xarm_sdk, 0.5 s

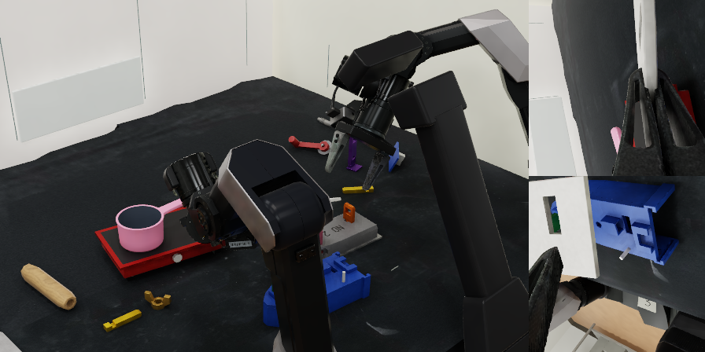R 302 -73 158, -1 59 -81, -34 -76 -55, 86. L 311 147 170, 37 -83 -41, -43 24 -87, 5. Camera -491 881 843, 64 -60 -49, -68 -73 0
right.set_servo_cartesian([301.8, -72.6, 158.3, -145.6, 12.3, -15.8])
right.set_gripper_position(781)
left.set_servo_cartesian([311.0, 147.2, 169.9, -115.3, -15.5, -149.0])
left.set_gripper_position(49)

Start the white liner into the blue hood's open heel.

right.set_servo_cartesian([302.9, -73.3, 157.5, -149.7, 20.9, -27.9])
right.set_gripper_position(785)
left.set_servo_cartesian([310.6, 78.0, 150.2, -112.8, -2.7, -154.4])
left.set_gripper_position(0)
